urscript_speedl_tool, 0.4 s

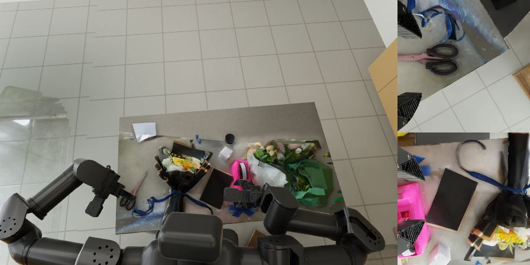R 162 1141 212, -28 93 25, 8 -24 97, 59. L -353 1214 222, 0 100 0, -90 0 43, 80. Camera 1324, 0 92 40, 100 0 0

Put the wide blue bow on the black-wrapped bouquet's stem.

speedl(in_tool([-0.023, -0.148, 0.146, 0.38, 0.00, -0.08]), a=5) # right
rq_move(144) # right
speedl(in_tool([0.000, 0.000, 0.000, 0.00, 0.00, 0.00]), a=5) # left
rq_move(60) # left
